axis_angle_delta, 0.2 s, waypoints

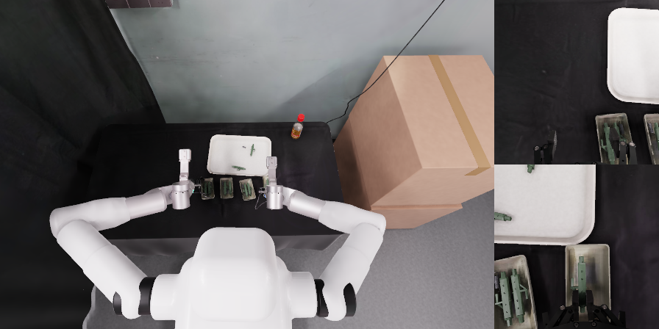R 444 -130 31, 46 1 -89, 1 -100 0, 9. L 461 206 93, 58 5 -81, 8 -100 0, 70. Camera -4 -22 1184, 45 -1 -90, 1 -100 1

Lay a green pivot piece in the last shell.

right position: 0.1 0.0 -0.6; rotation: 0.34 0.61 0.71 0.1; gripper: 0.2
left position: 0.0 0.0 0.0; gripper: 7.0
